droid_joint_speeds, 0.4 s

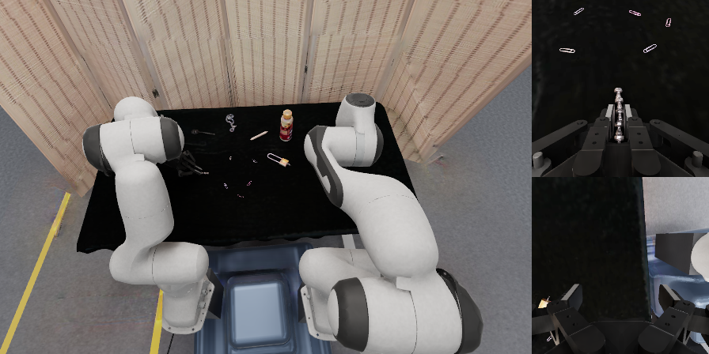R joints -1 -40 1 -154 -1 111 46, 319 -255 288, -5 -2 -100, -100 1 5, 85. L joints 2 29 18 -125 -56 118 110, 482 289 31, -1 -67 -74, -100 4 -1, 11. Camera -198 -44 1131, 51 2 -86, 4 -100 0

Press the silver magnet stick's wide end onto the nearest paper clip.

[0.00, 0.00, 0.00, 0.00, 0.00, 0.00, 0.00, 0.00, -0.45, -0.48, 0.03, -0.40, 0.57, 0.70, -0.78, 1.00]
